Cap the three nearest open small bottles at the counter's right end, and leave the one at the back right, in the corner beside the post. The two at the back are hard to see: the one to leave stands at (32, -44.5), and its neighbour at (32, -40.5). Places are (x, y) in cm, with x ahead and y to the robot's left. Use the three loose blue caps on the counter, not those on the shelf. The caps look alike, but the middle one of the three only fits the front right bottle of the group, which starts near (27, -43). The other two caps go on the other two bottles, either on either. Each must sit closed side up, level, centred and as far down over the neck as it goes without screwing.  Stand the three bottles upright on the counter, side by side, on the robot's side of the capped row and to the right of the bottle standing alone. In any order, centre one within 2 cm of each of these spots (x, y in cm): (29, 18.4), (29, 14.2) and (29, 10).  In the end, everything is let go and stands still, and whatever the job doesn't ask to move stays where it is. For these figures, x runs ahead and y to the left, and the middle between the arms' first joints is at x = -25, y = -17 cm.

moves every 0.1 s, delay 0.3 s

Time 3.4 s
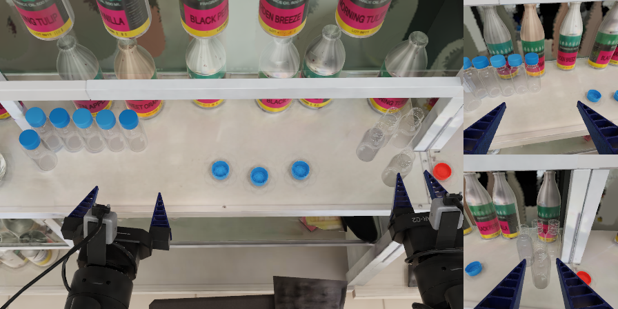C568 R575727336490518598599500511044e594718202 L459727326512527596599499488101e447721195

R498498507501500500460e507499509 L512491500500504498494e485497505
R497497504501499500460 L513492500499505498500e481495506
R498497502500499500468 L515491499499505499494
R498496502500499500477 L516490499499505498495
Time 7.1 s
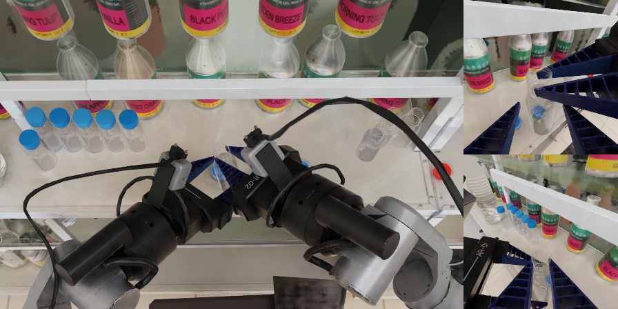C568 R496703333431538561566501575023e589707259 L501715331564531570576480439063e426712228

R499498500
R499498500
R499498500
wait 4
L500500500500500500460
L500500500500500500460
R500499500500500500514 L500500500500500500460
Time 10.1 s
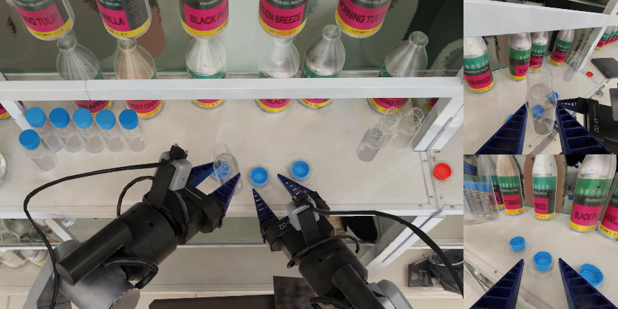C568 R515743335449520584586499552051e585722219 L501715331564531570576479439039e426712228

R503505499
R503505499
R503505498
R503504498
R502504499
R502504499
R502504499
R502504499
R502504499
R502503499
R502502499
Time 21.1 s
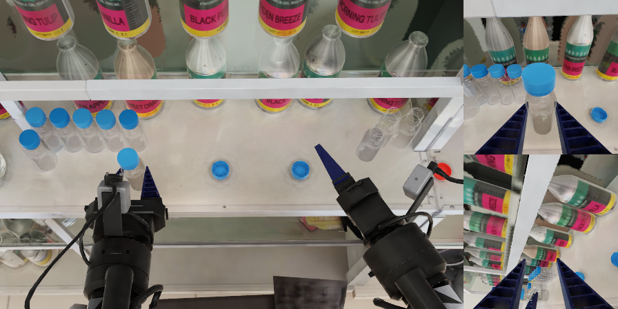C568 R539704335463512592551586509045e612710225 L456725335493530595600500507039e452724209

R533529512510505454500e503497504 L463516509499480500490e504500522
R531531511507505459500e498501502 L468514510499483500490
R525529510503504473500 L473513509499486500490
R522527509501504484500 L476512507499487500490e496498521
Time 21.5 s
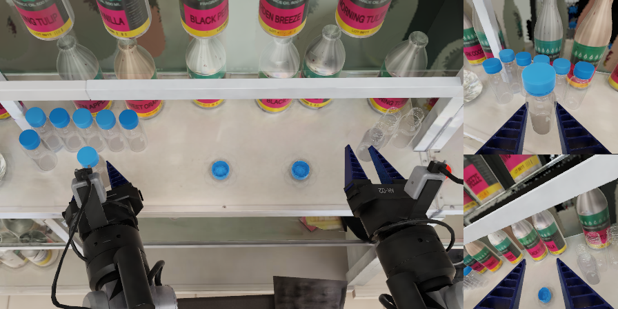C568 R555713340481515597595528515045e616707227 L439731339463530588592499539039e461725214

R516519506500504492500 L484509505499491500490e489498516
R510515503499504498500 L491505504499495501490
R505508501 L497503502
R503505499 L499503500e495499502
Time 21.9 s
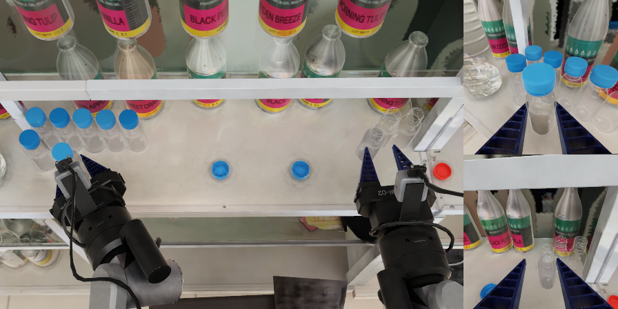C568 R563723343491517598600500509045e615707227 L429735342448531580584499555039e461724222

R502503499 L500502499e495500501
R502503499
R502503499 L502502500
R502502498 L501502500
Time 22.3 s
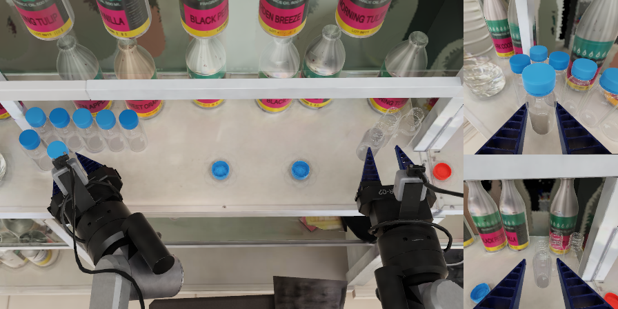C568 R564724344493517598600500507045e614708227 L428735343446530579583499556039e459724224

R502502498
R501502499
hold
hold
hold
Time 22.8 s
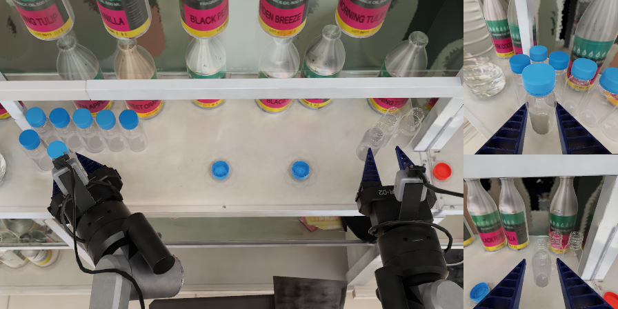C568 R564725344493517598600500507045e614708227 L428735343447530579583500556039e458724224

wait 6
R499501507 L496502505
R499503514 L493503510
R497501524 L489505513e479495512
R496501529 L489507513e474494514
R497499522 L493507509
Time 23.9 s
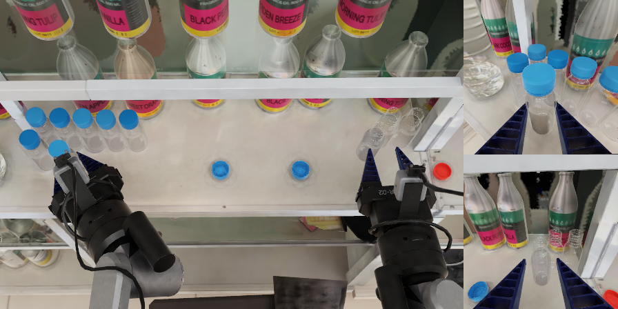C568 R565726346493518598600500507045e613709228 L427736345447531579583500556039e456723226

R498499514 L499506505
R498498507501499500460 L500504502e485496503
R498497504501499500460 Le481495503
R499496502501500500467 L500499500499501501514
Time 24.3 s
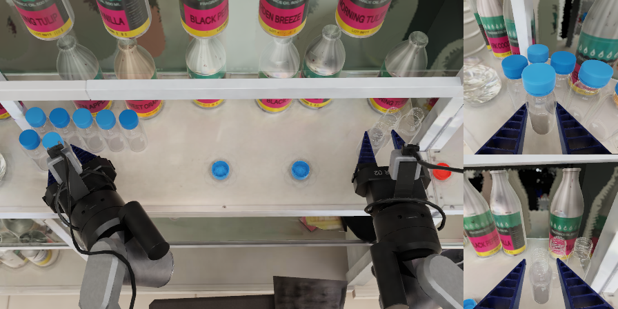C568 R564728354493518598600500507045e611709234 L425739348447531579583500556039e450721230

R500496502500500499473 L502499500500501500507
R499492500500499499473 L502497496500500500506
R498488497500499500473 L504497491e489498496
R494481493500497500490 L510496484e489499491
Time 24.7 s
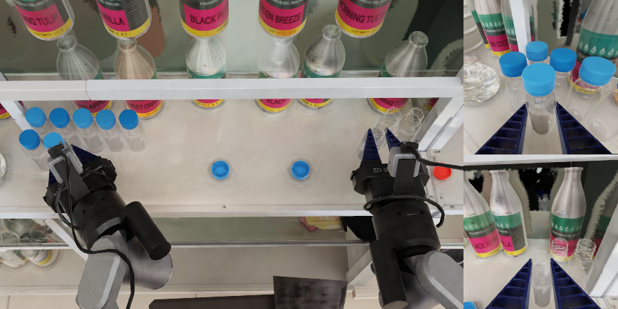C568 R564728354493518598600500507027e611708234 L424739349447531579583500556046e445720230

R492478490500496500490 L516494480
R486477489500494499490 L529490478501505500500
R480478489499492499490 L538486478501509499500
R473477488498490499490 L550480479501518498505e483498474
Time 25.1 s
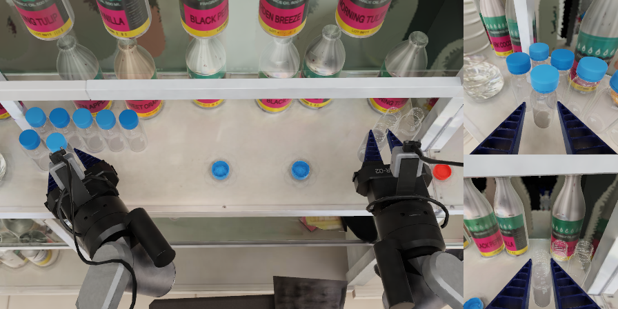C568 R563723351490520598600500510027e615706235 L428737343446531579583500556046e443720227

R468477488498488499490 L558476481501525497505e473493473
R461478487499487499490e504488515 L564473481501532498506
R459479487499486499490e500490518 L569472482501536497500
R455480487498485499490 L569471484501537496505
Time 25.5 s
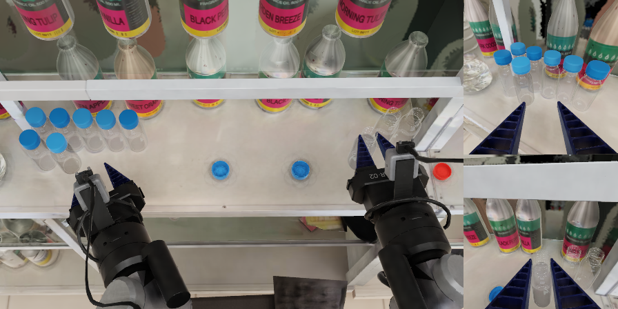C568 R553717346478525594597501523027e619700239 L447730335467531589594498535050e437719219

R454480488498485498490 L570471486500538496500
R452482488498484498490 L564473490500535496506
R452483488498484498490 L558474493501533496500e466464528
R454484489499485498490 L550482496500527496505e478470530
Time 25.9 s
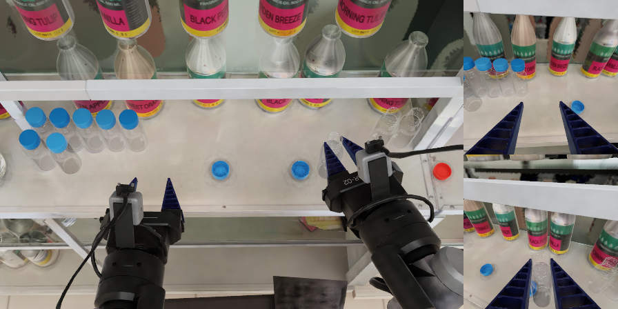C568 R536711341460530587591501541027e619695246 L476720327520533592598491482055e420710217

R457486491499486498490e484491525 L539488500499520497500
R459488492499487498490e483493523 L531497504498514498500
R462488493500489499490 L523502509498509498500
R468490494500491498490 L515506513498506498500
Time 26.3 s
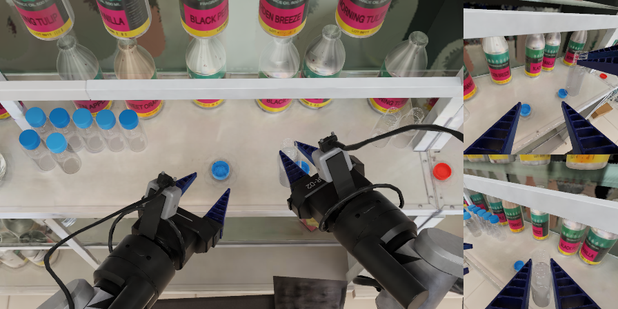C568 R517707336443535575580501560027e615690257 L498712324557531576582484445061e409697228

R472492495500492498490 L510507516498504498500
R481493498500494499490 L505507514
R487494498500496500490 L503505511500501499500
R494496500 L502503505
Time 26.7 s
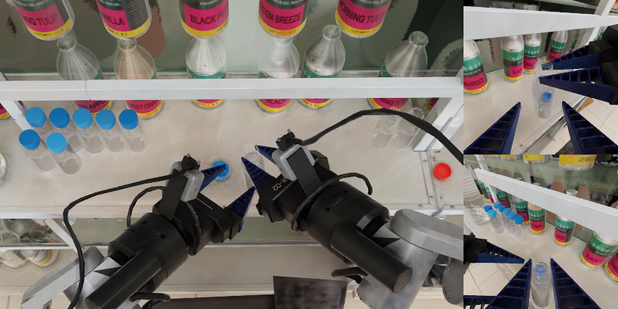C568 R504704333435537566571500570027e610688264 L505714328565531569576480438061e409693237

R497497500 L500501502
R499497501
R499497501
R499497501
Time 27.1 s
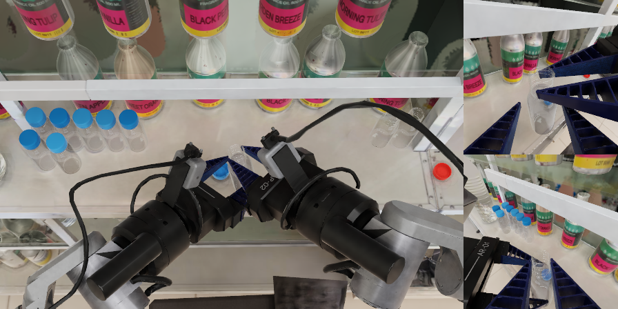C568 R501703333432538563569501573027e608686266 L506715331566531569575479437061e410692240

R499497501
R499497501
R499497501
R499498501
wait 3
L500500500500500500460
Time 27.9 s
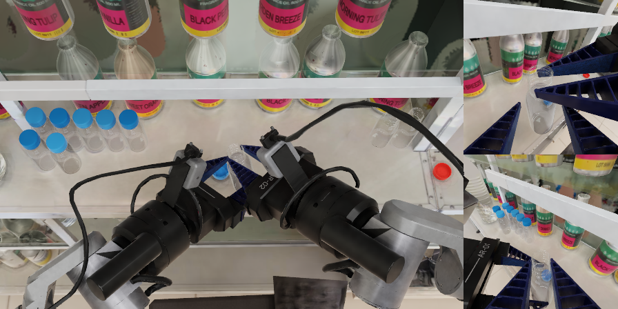C568 R501703333432538563568501573027e608686267 L506715331566531568575479437061e410692240

L500500500500500500460
R500499500500500500514 L500500500500500500460
L501500499500500500462
R503498497501500500523 L501500499500500500462
R506498495501500500514 L500500500500500500462
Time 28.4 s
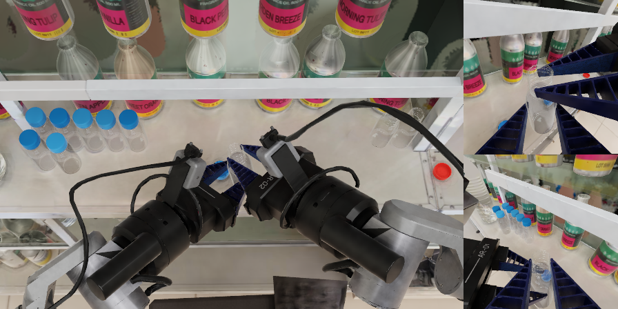C568 R501703333432537563568500573027e608686267 L506715331566531568575479437039e410692240

R513500489500501501508
R519502485500502502500
R532511491501504502500
R543519500502506503500
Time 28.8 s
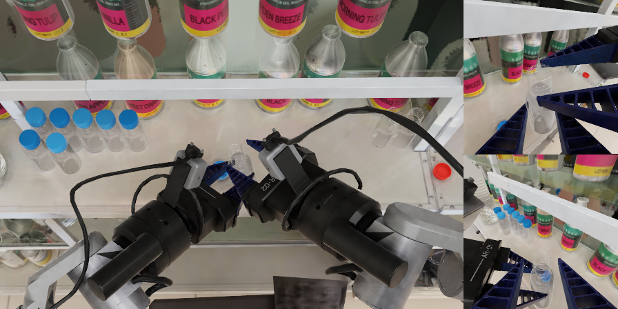C568 R503701331432536564568499573051e611686264 L506715331566531568575479437039e410692240

R554537507501509503500
R558548509501510503500
R551559511501512502500
R540562513501514502500
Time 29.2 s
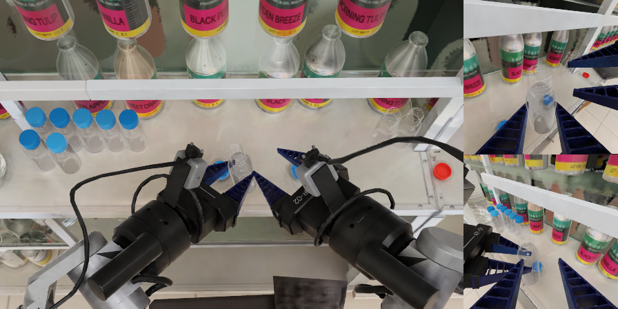C568 R518706330435529571574499568051e619691251 L506715331566531568575479437039e410692240

R521559510500514503500
R511556509500513502500
R504548506501511502500
R505543504500511502500e454533467
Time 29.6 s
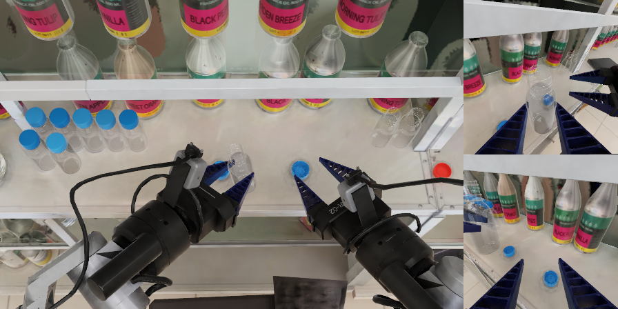C568 R533728336448524582584498554051e617703233 L506715331566531568575479437039e410692240

R505532502499508502500
R505523501499506501500
R505512500500503500500
R503507498
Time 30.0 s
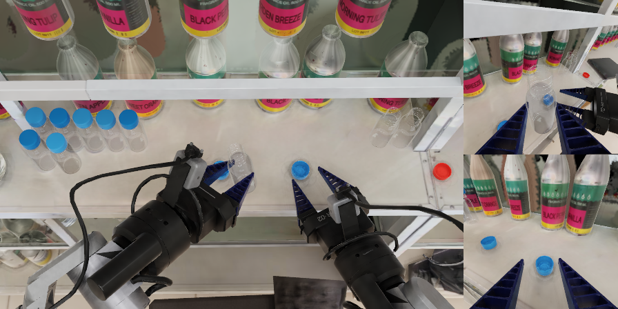C568 R533742338458520589590500543051e602716222 L506715331566531568575479437039e410692240

R504505498
R503505498
R503504498
R503504498
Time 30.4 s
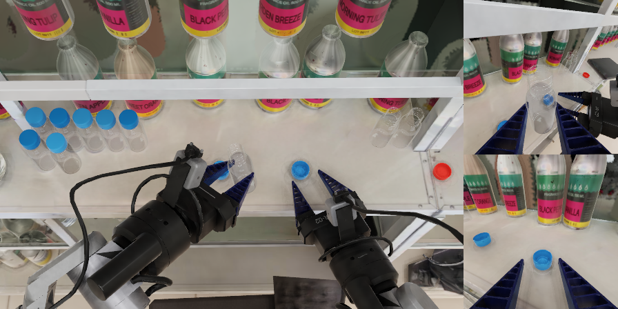C568 R534744338460519590591500541051e597719220 L506715331566531568575479437039e410692240

R503503498
R503503498
R503503498
R503503498
R502503498
R502502499
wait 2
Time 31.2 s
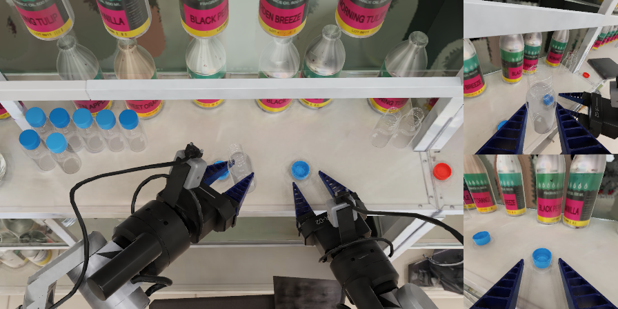C568 R534745338460520590591500540051e597719219 L506715331566531568575479437039e410692240

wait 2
R498505505
R495509511
R492510517
R490509520
R493506515
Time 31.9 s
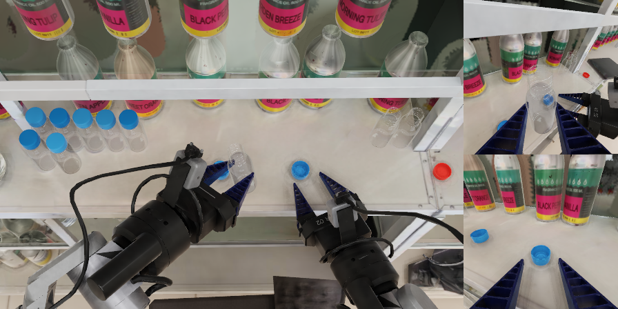C568 R534748339461521590592500540051e596719221 L506715331566531568575479437039e410692240

R495502509
R497499505500500500460
R497498503500500500460
R497497502501500500461
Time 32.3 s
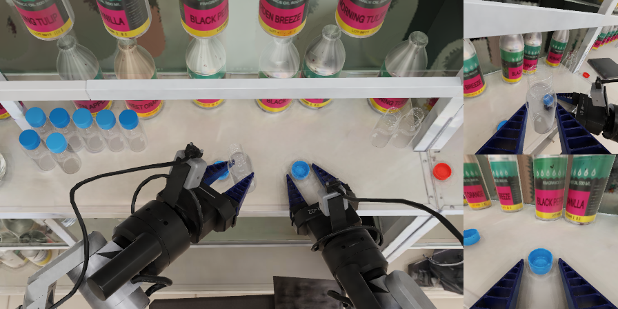C568 R532751344461521590592500540051e593720225 L506715331566531568575479437039e410692240

R497497501501499500469
R499490499499499500469
R501483498498498499469
R498466495497498504490
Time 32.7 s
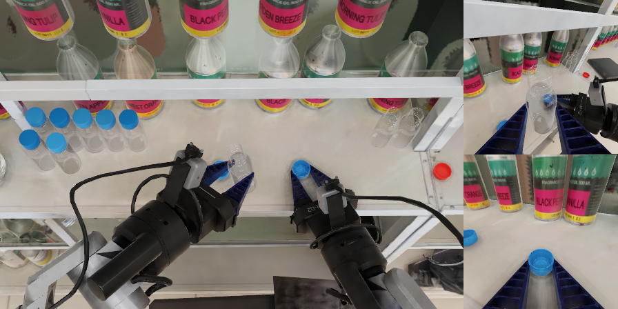C568 R532751345461521590592500540031e594719226 L506715331566531568575479437039e410692240

R498457492495498508490
R494447487490499520490
R491443484486501531490
R486438481482503539490
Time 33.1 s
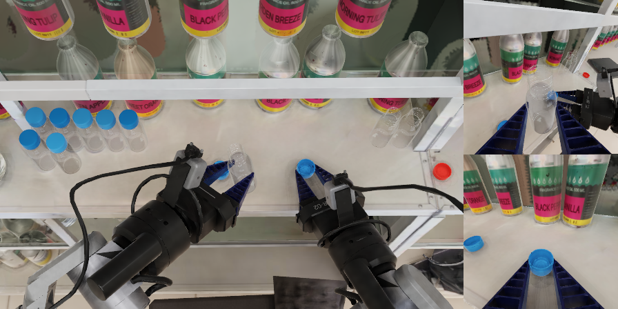C568 R533742342459525588591508540031e601716228 L506715331566531568575479437039e410692240

R484440478478504543490
R480443478476504544490
R476447480476503544490
R473457485475502544490
